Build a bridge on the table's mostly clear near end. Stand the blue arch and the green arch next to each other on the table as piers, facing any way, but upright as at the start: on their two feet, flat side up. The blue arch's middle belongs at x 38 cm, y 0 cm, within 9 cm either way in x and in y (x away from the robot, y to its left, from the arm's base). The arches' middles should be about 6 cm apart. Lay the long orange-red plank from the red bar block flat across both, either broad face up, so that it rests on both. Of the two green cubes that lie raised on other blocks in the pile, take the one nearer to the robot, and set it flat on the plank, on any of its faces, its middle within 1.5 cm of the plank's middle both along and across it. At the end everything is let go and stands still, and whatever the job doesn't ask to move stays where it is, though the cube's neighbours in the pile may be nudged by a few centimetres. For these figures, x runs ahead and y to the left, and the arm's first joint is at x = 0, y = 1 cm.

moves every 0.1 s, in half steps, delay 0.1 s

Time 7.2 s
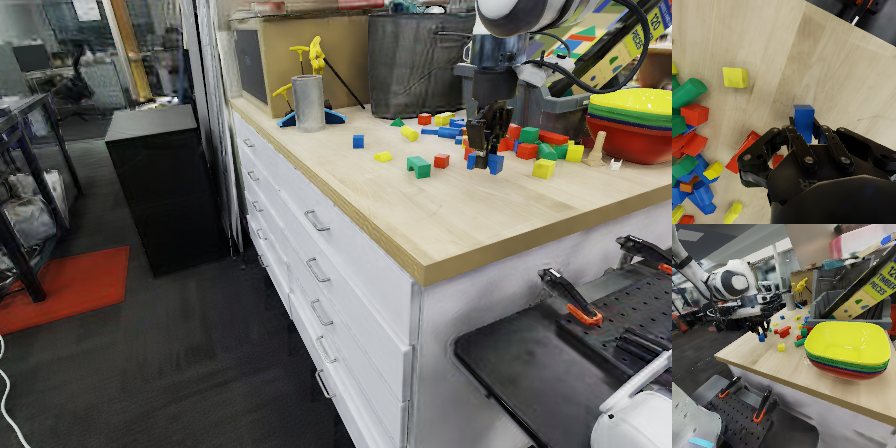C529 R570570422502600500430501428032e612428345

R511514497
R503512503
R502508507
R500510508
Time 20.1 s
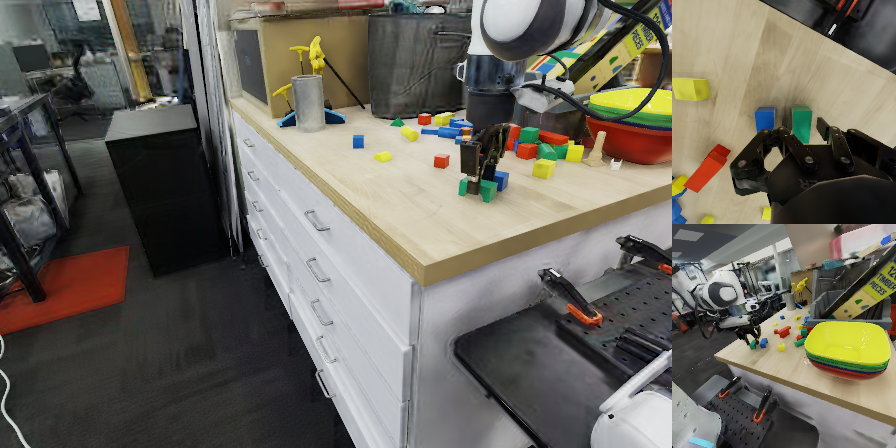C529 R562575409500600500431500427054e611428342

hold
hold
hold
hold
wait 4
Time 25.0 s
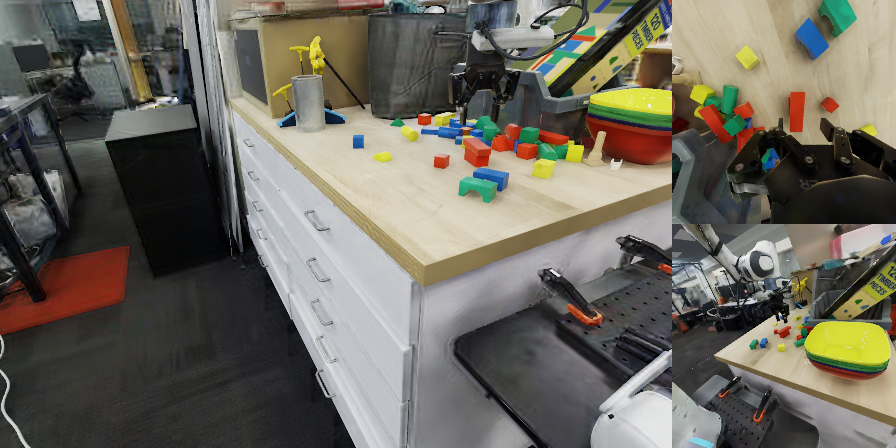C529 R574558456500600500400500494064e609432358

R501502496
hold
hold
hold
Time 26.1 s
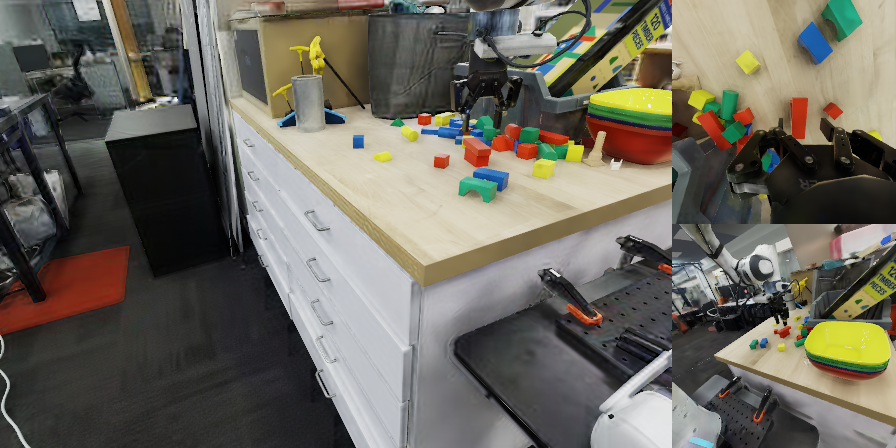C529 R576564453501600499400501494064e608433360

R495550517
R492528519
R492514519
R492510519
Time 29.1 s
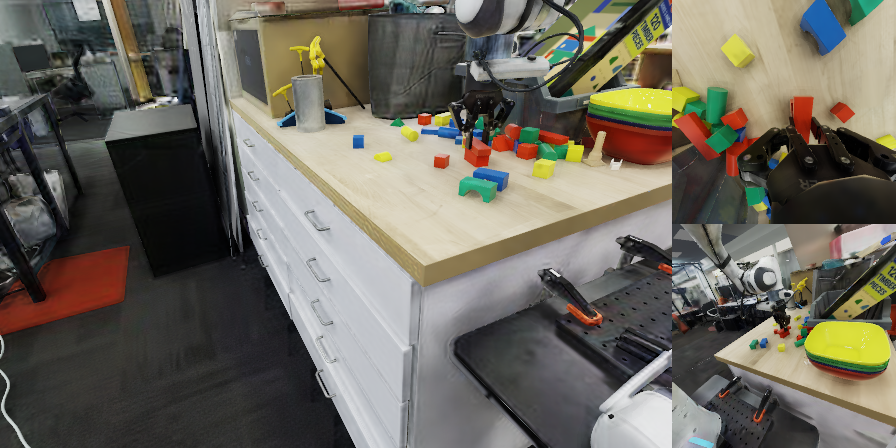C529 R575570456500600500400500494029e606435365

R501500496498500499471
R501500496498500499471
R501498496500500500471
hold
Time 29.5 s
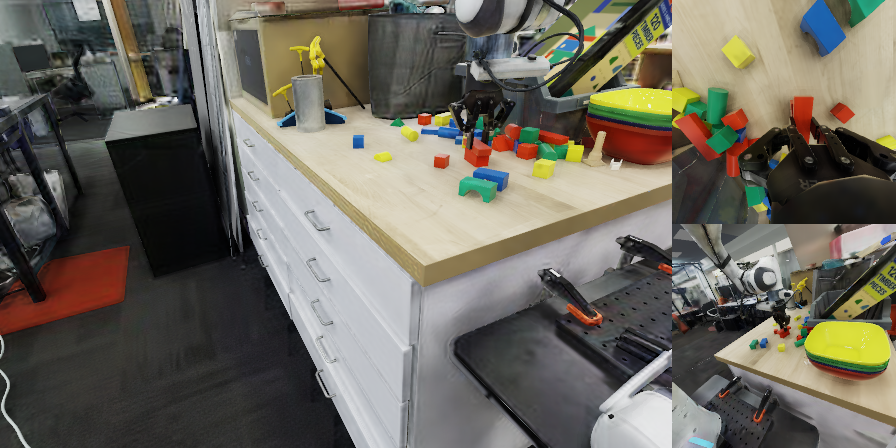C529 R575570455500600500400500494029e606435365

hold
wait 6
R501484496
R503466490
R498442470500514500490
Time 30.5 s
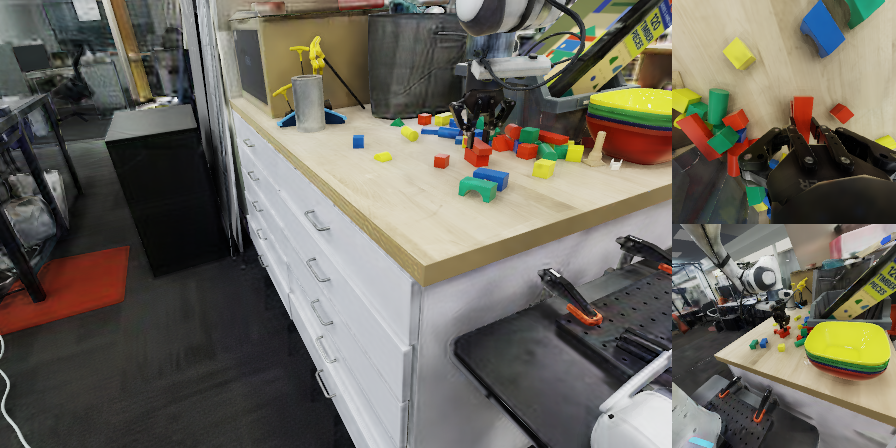C529 R575569455500600500400500494029e607434362

R494426450498528499490
R485436416498550499490
R476454389501564498490
R472476369501572498490
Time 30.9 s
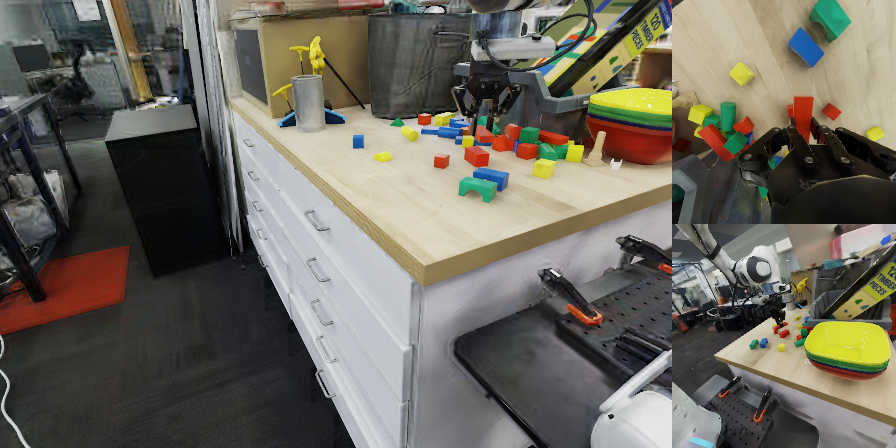C529 R573560445498600499402499517029e611430352

R474490361499576496490
R477496364501576496490
R480500369504578495490
R483514393506566495490
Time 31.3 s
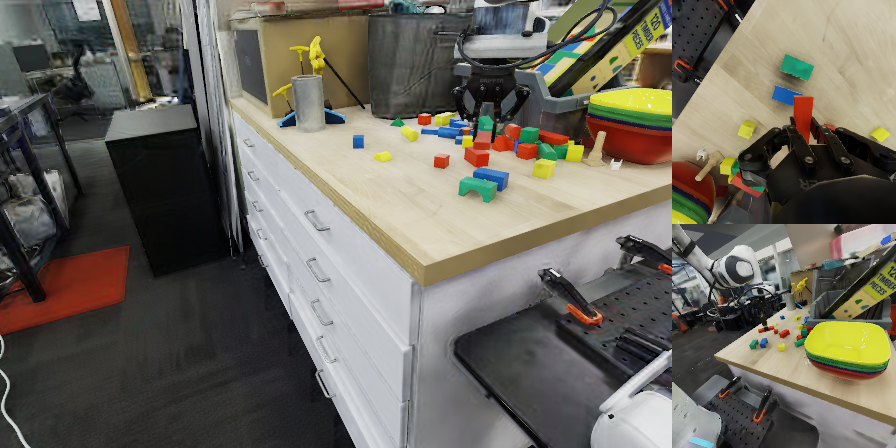C529 R568560426499600497413501548029e614428342

R487530415507554498490
R493526452507534498490
R497518480506520500490
R496506501506512500490
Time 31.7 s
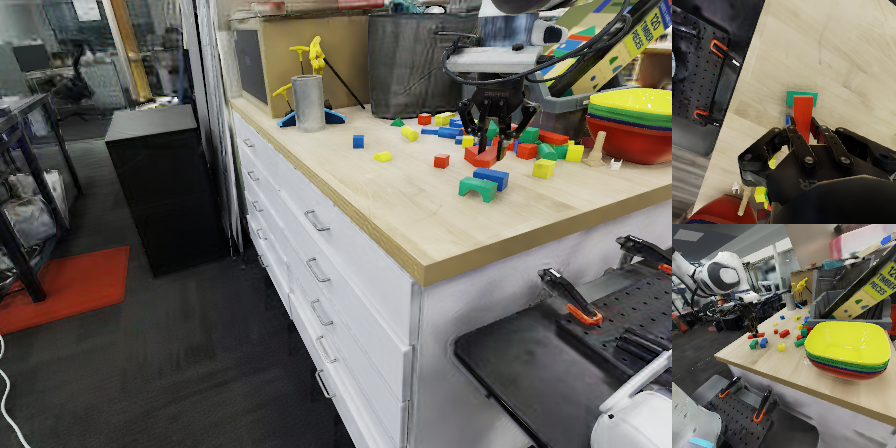C529 R568563415501600497424502565029e616427335

R493500510506508502490
R493498510506506502490
R493498510506504502490
R494498507
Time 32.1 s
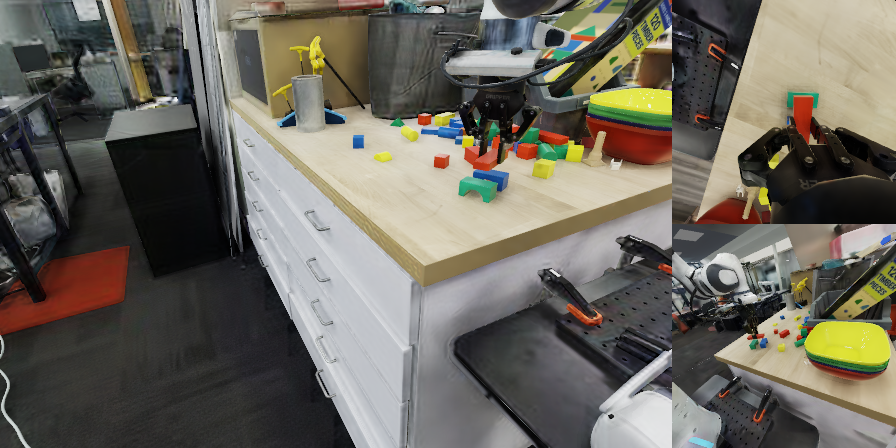C529 R567563415500600499426501567029e616427334

R497500503
hold
hold
hold
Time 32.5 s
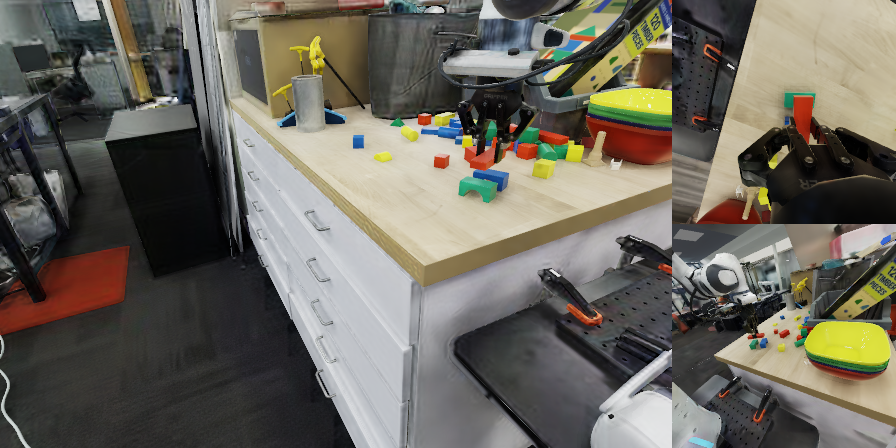C529 R566563415499600500426500568029e616427334

hold
R501510502
R500518500
R500524500
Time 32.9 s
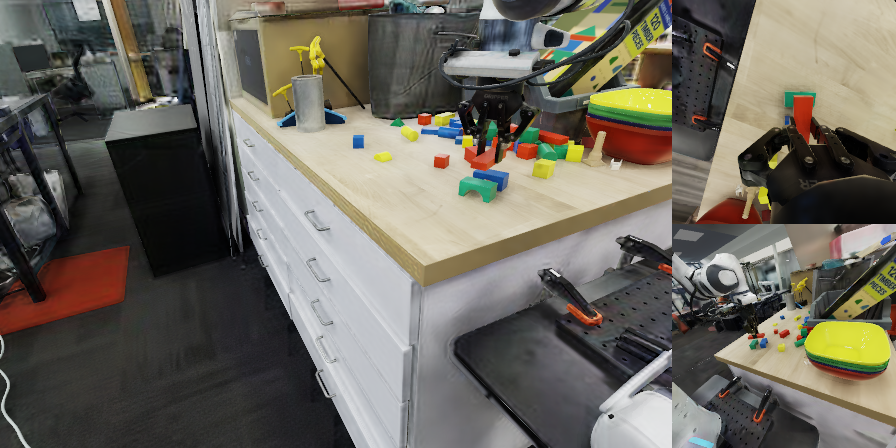C529 R567564416499600500426499568029e616427335

R498528499
R497530503
R497530503
R496528505
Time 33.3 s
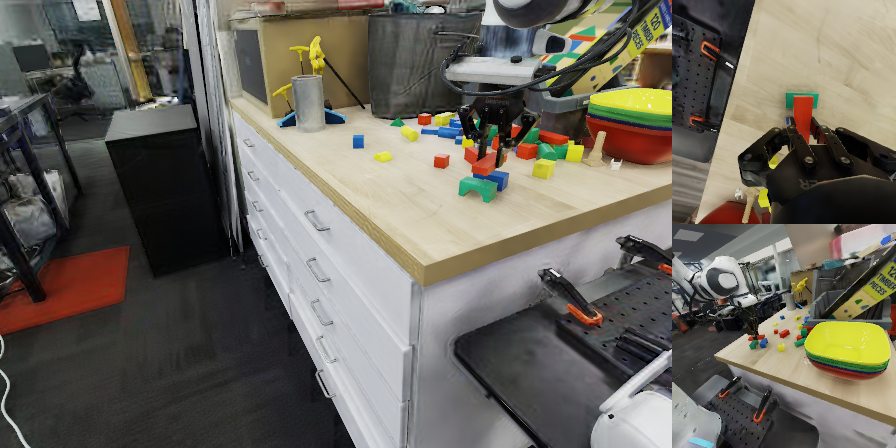C529 R567566415499600501426499567029e615427336

R496524505
R496522505
R496520505
R496518505
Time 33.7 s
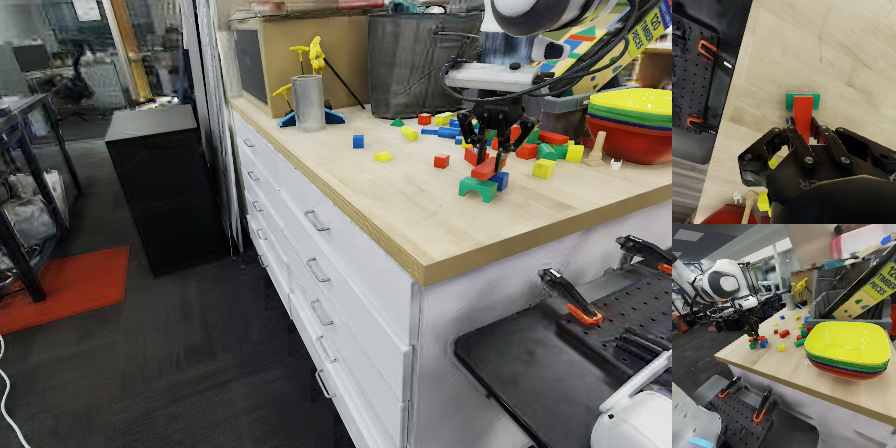C529 R567568415499600501426499567029e614427337

R496516505499500498527
R497514503499500498527
R497512503498500499527
R495510503498500499520
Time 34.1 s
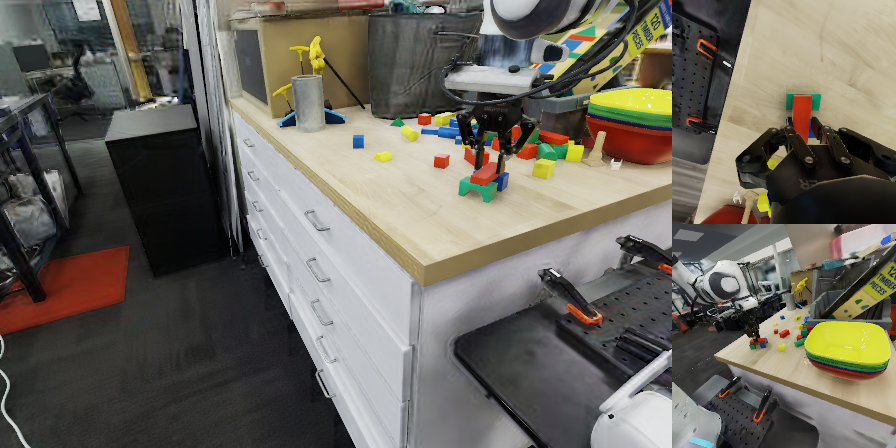C529 R567568415500600501426499567045e614427338

R495510503496500499511
R495510503
R494508505
R494504507
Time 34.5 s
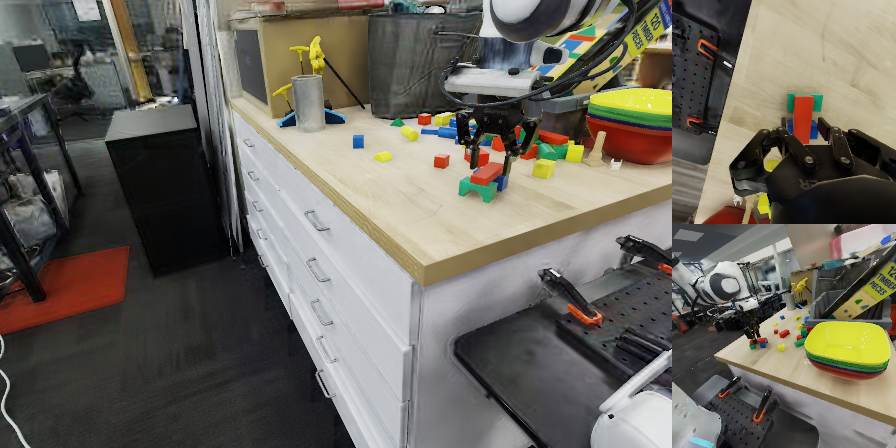C529 R567570415500600500426500567056e613428339

R494500507
R496498505
hold
hold
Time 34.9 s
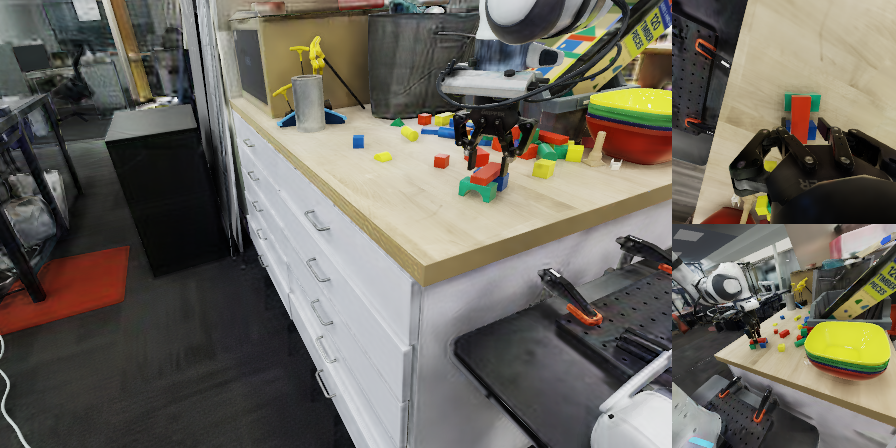C529 R566570416500600500426500567056e613428340

hold
R501498496
R501498496
R501498496
R501498496
R501498496
R501498496
R503498497
R503498497
R503498497
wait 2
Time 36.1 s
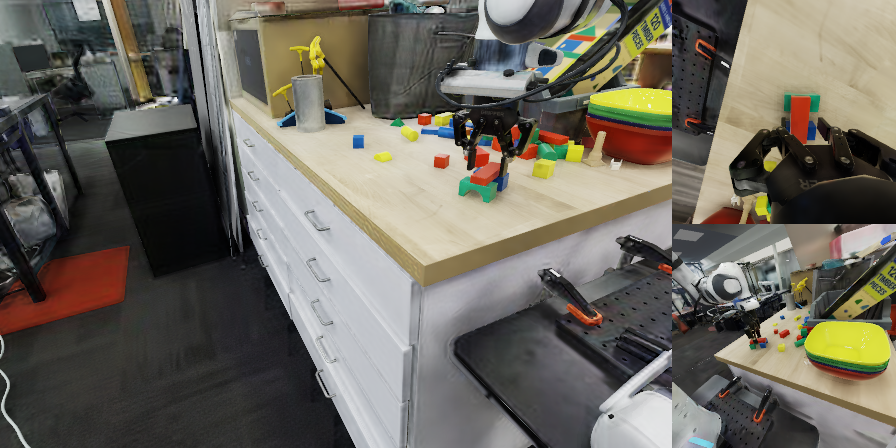C529 R566570416500600499426501568056e613428340

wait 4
R502478501
R502458501
R500438500
R499422502
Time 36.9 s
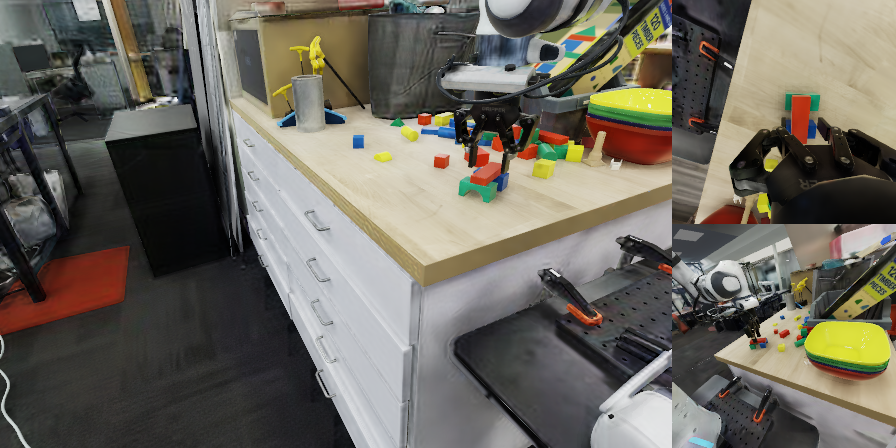C529 R567566415501600499426501568056e614427337

R514422523507502496488
R531426542510506493488
R562450581518512482490
R587472611522518473500
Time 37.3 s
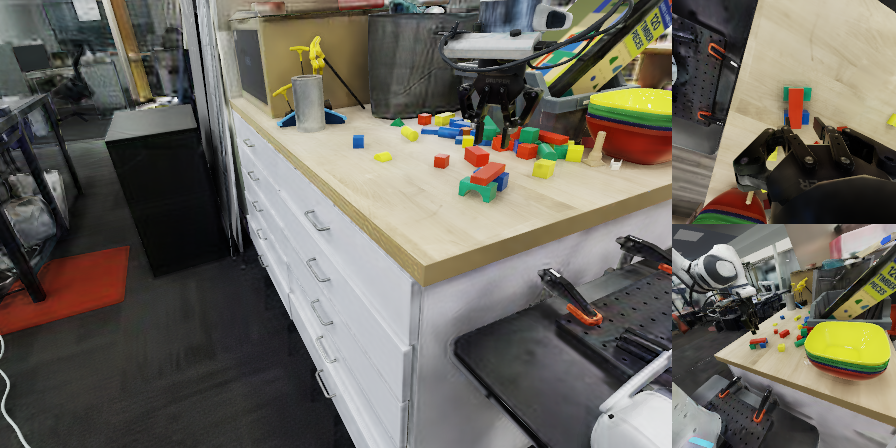C529 R570555420502600503428500569044e617427331

R597492630527522466500
R598504641527522464500
R593514646527522464500
R586522650528522467500
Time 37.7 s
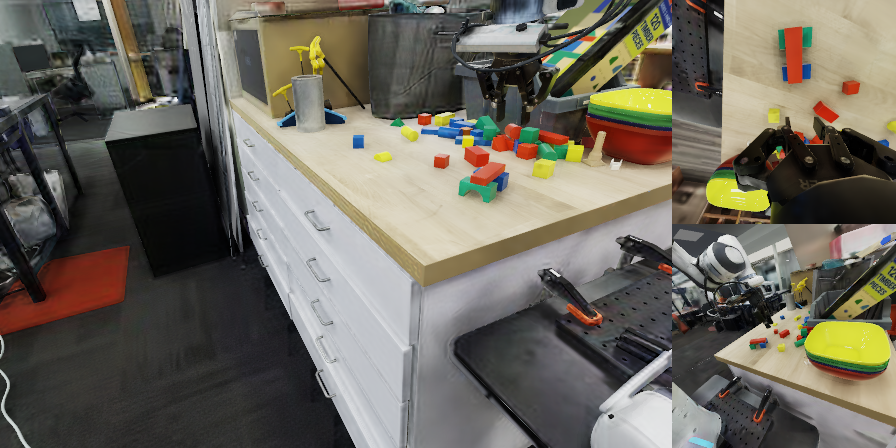C529 R587551437520597515435501576044e616427335

R571538635522518475500
R557554619517512484500
R529552586510506493500
R506542558507502498500
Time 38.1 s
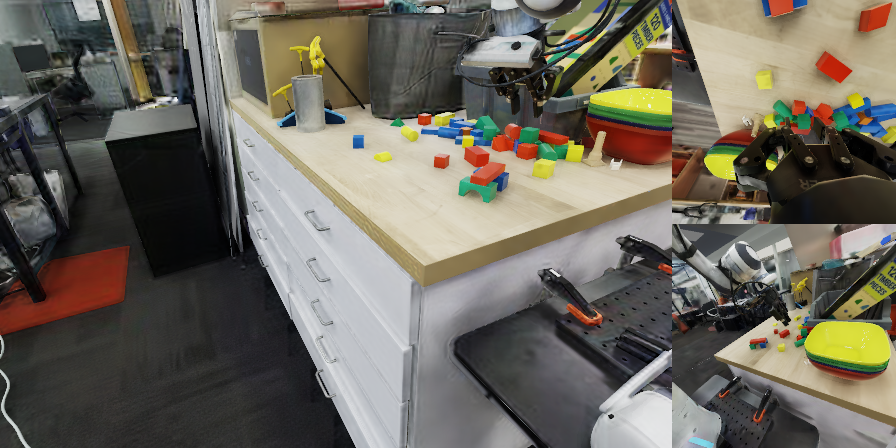C529 R599554452534592521443502582044e614428345

R491530537
R484520527506498502500
R485516523506496502500
R486518521506496502500
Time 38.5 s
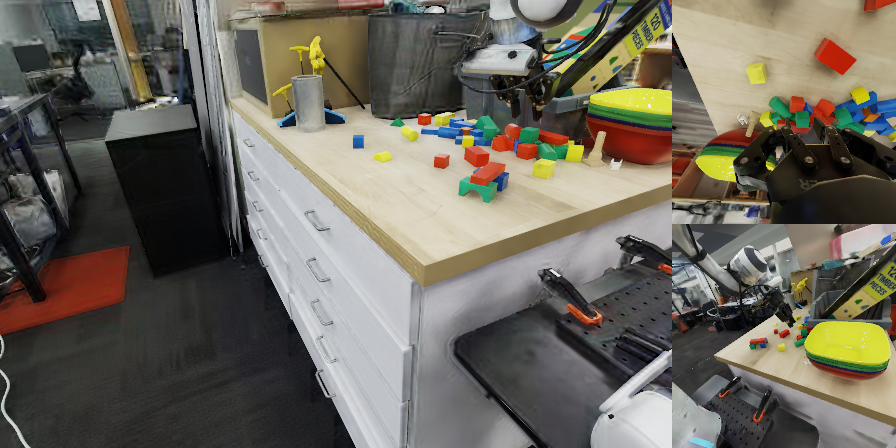C529 R600555455534592521443502582044e613429350

R487518517
R490516512
R494510507
R497502503
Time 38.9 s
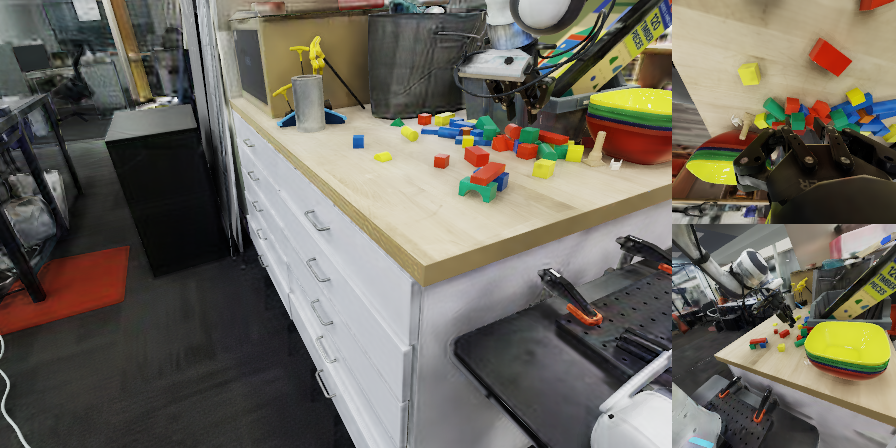C529 R598558457533592523442500582044e613430352

hold
R499496498
R499496498
R501496496
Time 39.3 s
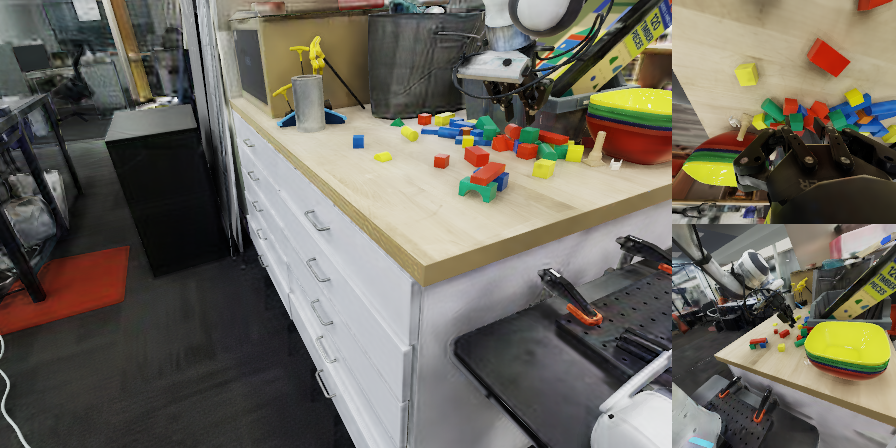C529 R598558458533592523442500582044e613430353

R503496497
R503496497
R503496497
R501496496
R501496496
R501496496
R501498496
R501498496
R502500494
R502500494
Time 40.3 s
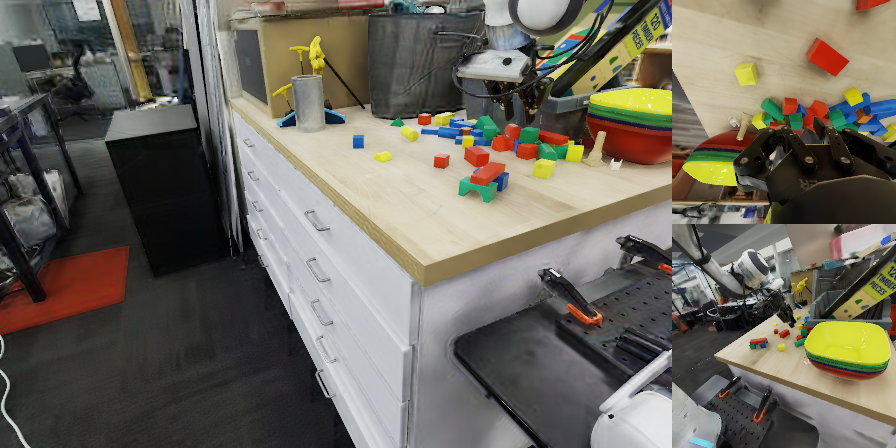C529 R598558458533591524442500582044e613430353

R502500494
R502502494
R509524498498498499500
R515548504500496500500
R521566512
R523580521
R514566523
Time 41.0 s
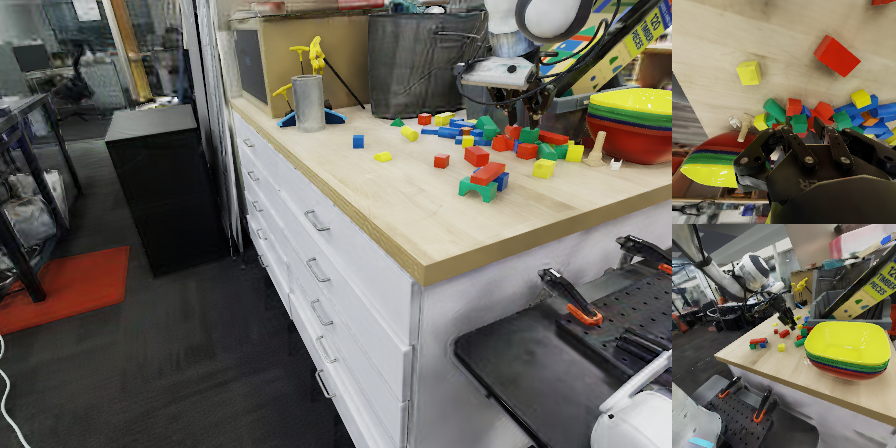C529 R601563457534591524441501581044e613431355

R506548521
R500528521
R498514522
R497510524
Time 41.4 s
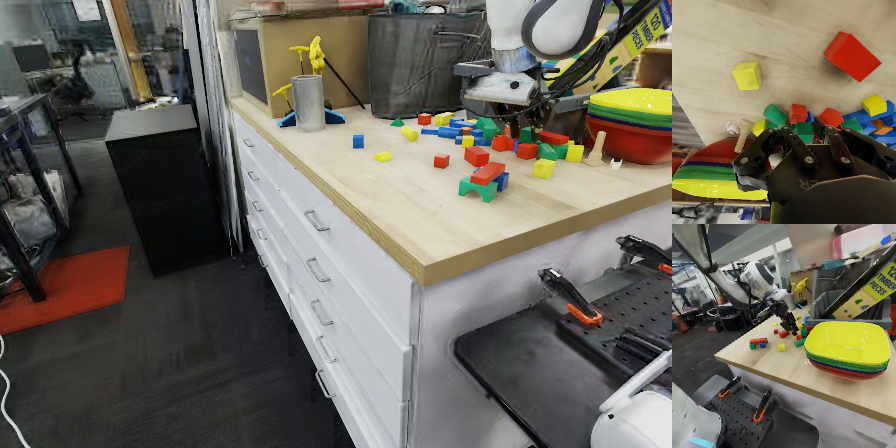C529 R602567457534591523441501581044e613432359

R498510522
R498510520
R500510515
R498508508
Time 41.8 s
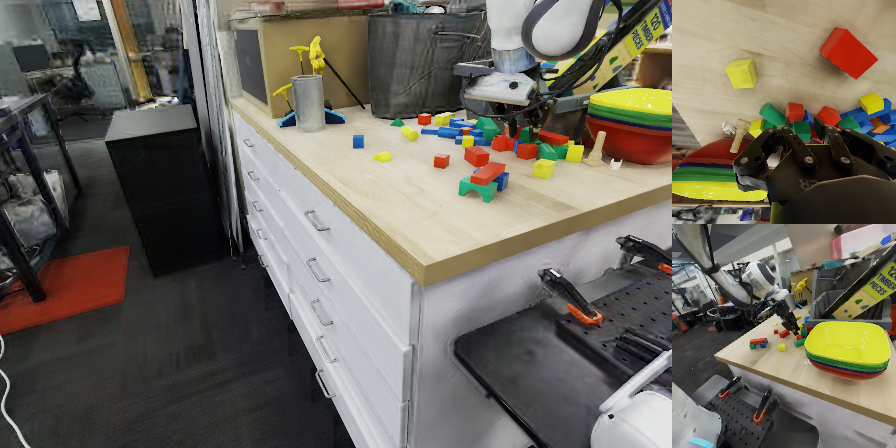C529 R602568459533591524441500581044e613433360

R497504503
hold
R497498497
R499496498
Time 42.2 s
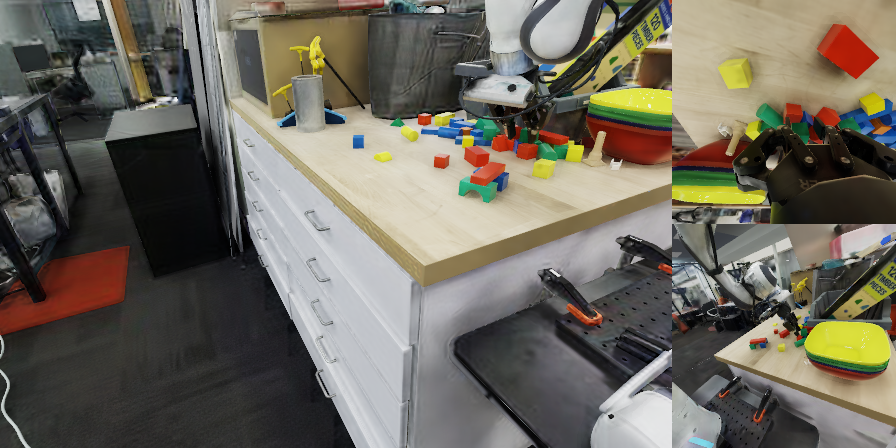C529 R602569460532592524441500581044e612433362

R501496496
R503496497
R503496497
R501496496
R501496496
R501496496
R501496496
R501496496
R501496496
R501498496
R503498497
R502500494
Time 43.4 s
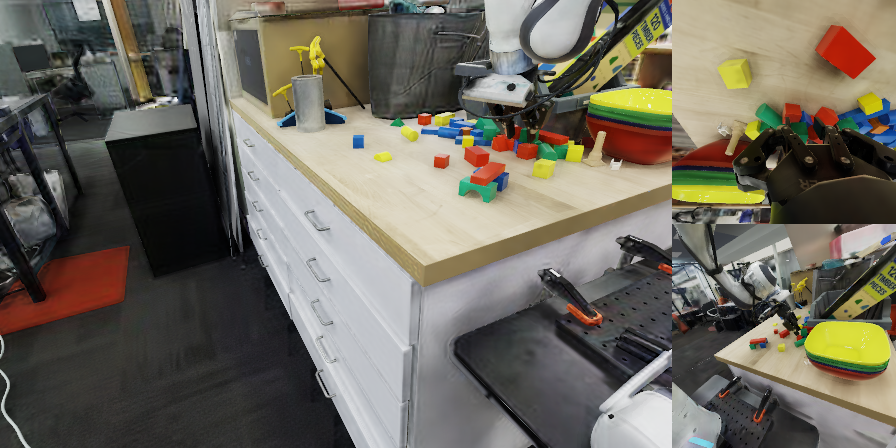C529 R602569460532591524441499581044e613433362

R502500494
R510500501
R519500508
R523500513
R525500516
R518500516499496498491
R511500514498496499491
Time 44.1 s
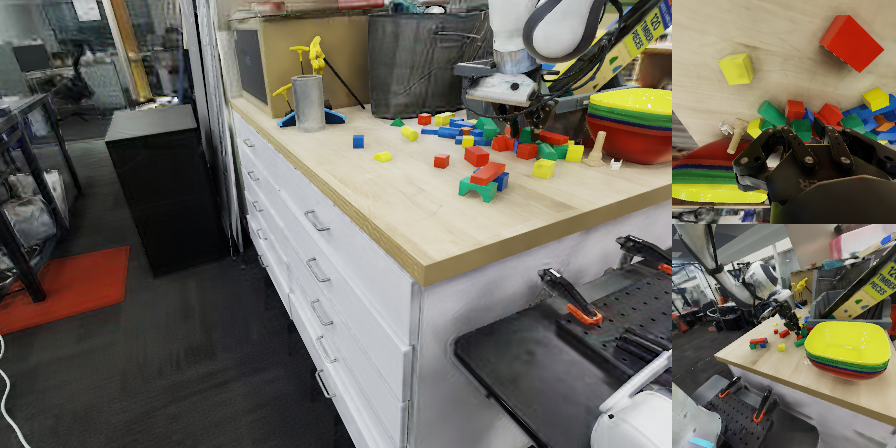C529 R605569460533591524442500581042e613433361

R506500514498496499494
R504500514
R502500513
R502500513
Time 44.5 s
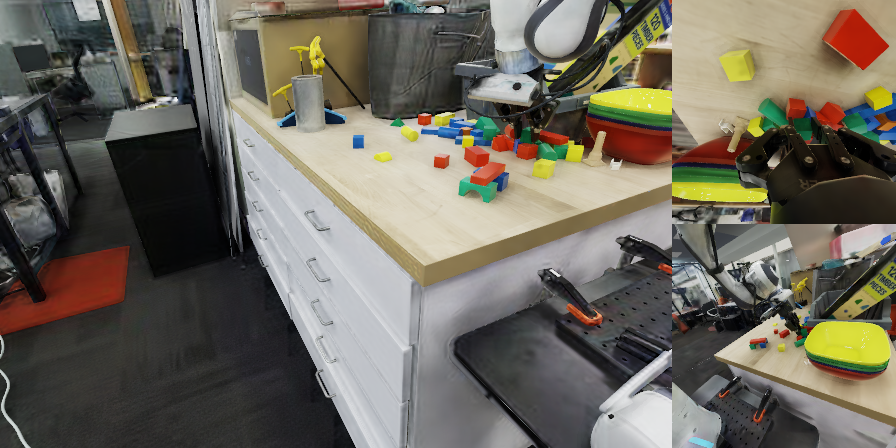C529 R605569461533591524441500581035e613433362

R503502511
R500504508
R496506505
R495508503
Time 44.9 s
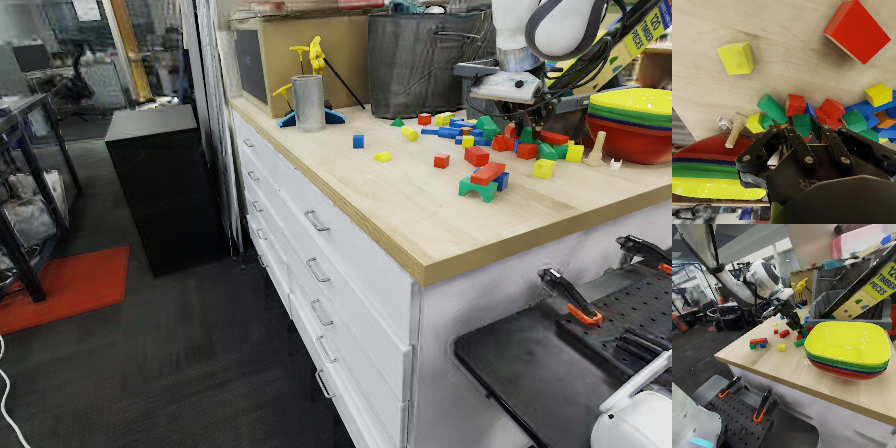C529 R606568462533591524440500580035e613433362

R493508502
R494508500
R494504500
R494502500
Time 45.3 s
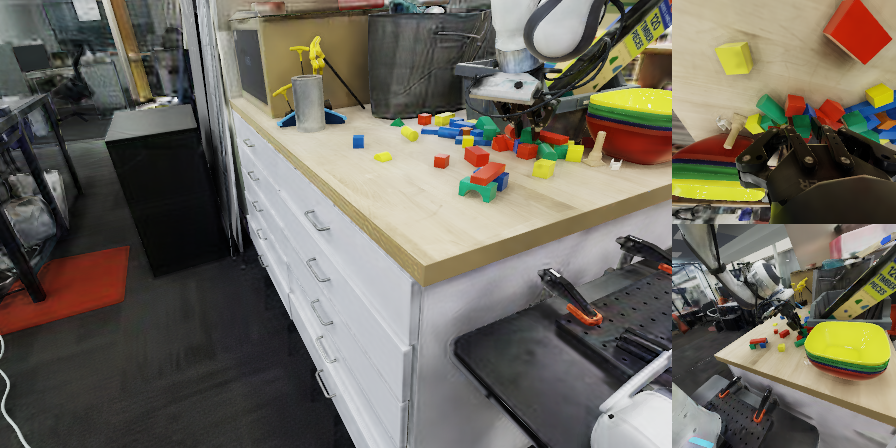C529 R606569462533591524441501580035e613433363

R496500501
hold
hold
hold
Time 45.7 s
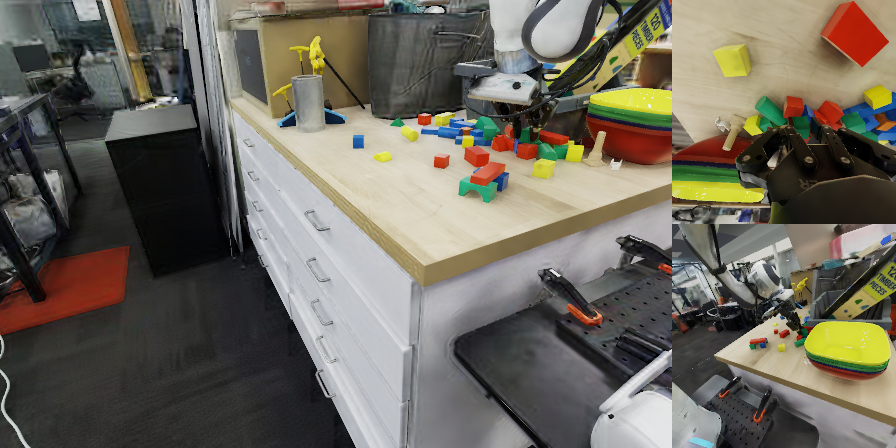C529 R605569462533592523441501580035e613434363

R501498498502500501465
R501498498502500501465
R501500498502500501468
R501500498500500500471
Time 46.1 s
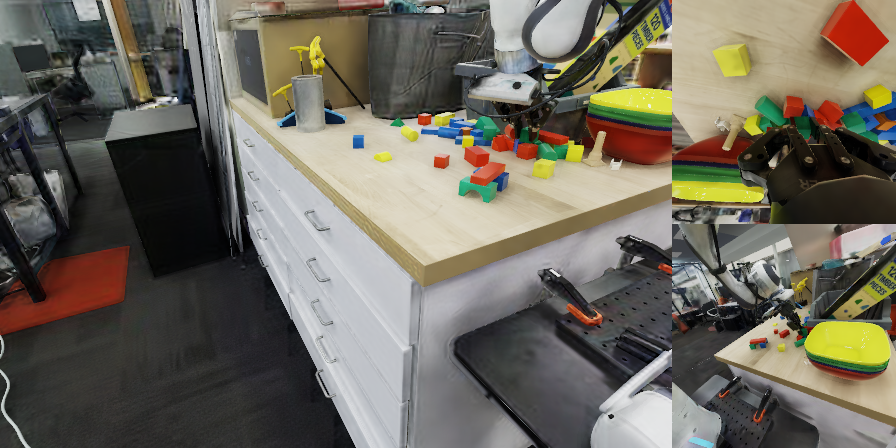C529 R605569462533592524441500580029e613433362

R501500498500500500471
R501500498500500500471
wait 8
R497486480
R494474465
R476448445500498500490
R462422431500496500490
R436418404501492498490
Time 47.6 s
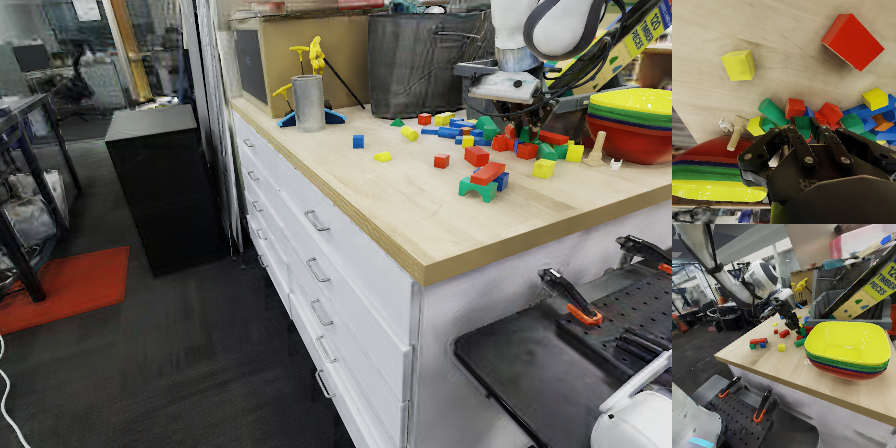C529 R602566459531592524440499580029e613432357

R422424381499488496490
R413444362499486496490
R411460353499486496490
R415470355499488496490
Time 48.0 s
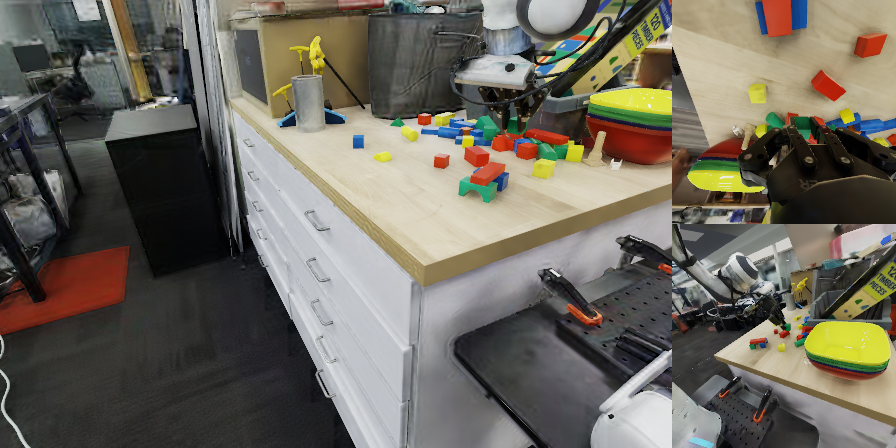C529 R587558443528592527433498574029e613428343

R417474357500490494490
R417476363500490494490
R416478367502490494490
R436496392501494496490
